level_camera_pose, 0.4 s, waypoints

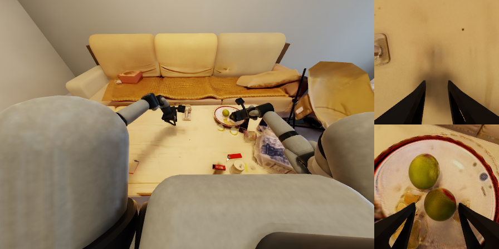R 340 510 574, -26 74 62, 92 -1 39, 66. L -83 479 482, 36 93 -4, -14 1 -99, 33. Base. Camera 565, 0 72 69, 100 1 0
R585627393474574562592499539066 L479620371536593496486501401033 B500500500

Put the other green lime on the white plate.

R586614388472573562592501540067 L479620371536593496486501401034 B500500501
